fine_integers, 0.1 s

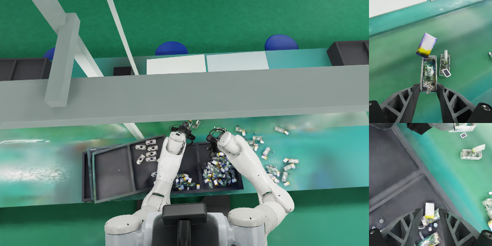R 401 -171 111, 23 29 -93, 84 -54 3, 25. L 530 -41 78, 58 -31 -76, -47 -88 0, 22. Camera 78 -1 1315, 37 -2 -93, -6 -100 0
40125,-17138,11092,-25810,-14202,-5168,2535,53019,-4122,7774,27099,-6830,10074,2228

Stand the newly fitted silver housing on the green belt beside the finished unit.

40129,-17129,11081,-25809,-14180,-5169,2518,53115,-3891,7743,27152,-6706,10079,696
